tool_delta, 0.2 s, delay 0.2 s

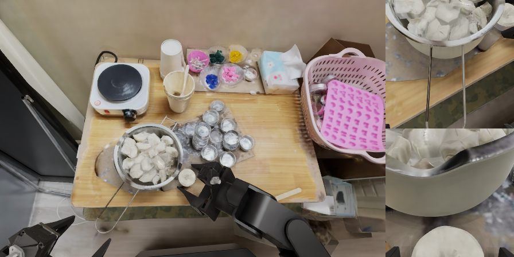R 27 494 86, -74 50 45, 52 0 85, 58. L -134 366 -22, 33 71 63, 88 1 -47, 64. Camera 511, 7 92 39, 100 -7 0

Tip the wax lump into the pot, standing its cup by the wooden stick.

R500501500500499500486 L500500500500500500501
